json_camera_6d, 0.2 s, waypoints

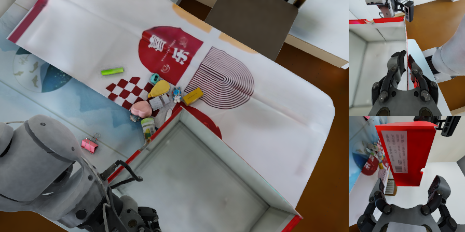R 156 277 388, -66 -74 16, 1 -22 -98, 120. L -26 226 364, 63 70 35, -70 70 -13, 4. Camera 754, 0 -22 -97
{"right": {"position": [0.156, 0.277, 0.388], "rotation": [-0.754, 0.638, -0.156, 0.014, -0.221, -0.975], "gripper": 0.120}, "left": {"position": [-0.026, 0.226, 0.364], "rotation": [0.338, 0.167, -0.926, -0.703, 0.699, -0.130], "gripper": 0.004}}

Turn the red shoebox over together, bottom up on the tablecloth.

{"right": {"position": [0.154, 0.273, 0.390], "rotation": [-0.751, 0.642, -0.152, 0.009, -0.220, -0.975], "gripper": 0.121}, "left": {"position": [-0.026, 0.226, 0.363], "rotation": [0.337, 0.165, -0.927, -0.703, 0.698, -0.132], "gripper": 0.000}}
